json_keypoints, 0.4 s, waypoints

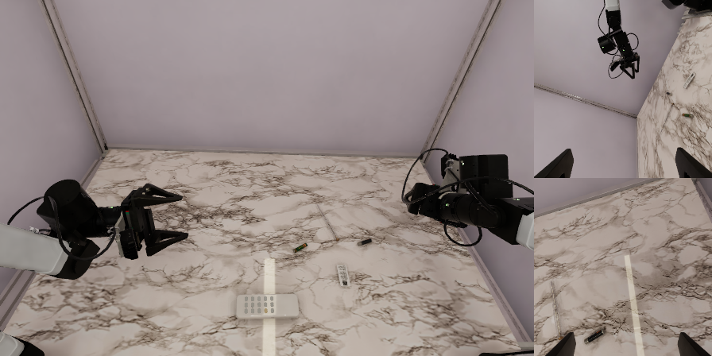R 355 -368 167, 75 6 -65, -12 -97 -22, 79. L 244 167 216, 6 -100 6, -33 -8 -94, 79. Camera -148 15 663, 76 -2 -65, 0 -100 4
{"right": {"points": [264.8, -375.0, 245.0, 361.2, -319.8, 177.7, 349.4, -415.9, 155.4]}, "left": {"points": [237.1, 286.9, 208.1, 227.6, 163.4, 169.2, 260.3, 171.3, 262.3]}}

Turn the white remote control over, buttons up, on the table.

{"right": {"points": [265.9, -375.0, 247.5, 364.2, -319.2, 183.0, 353.0, -416.3, 160.2]}, "left": {"points": [237.0, 286.9, 208.2, 227.4, 163.4, 169.0, 260.2, 171.3, 262.9]}}
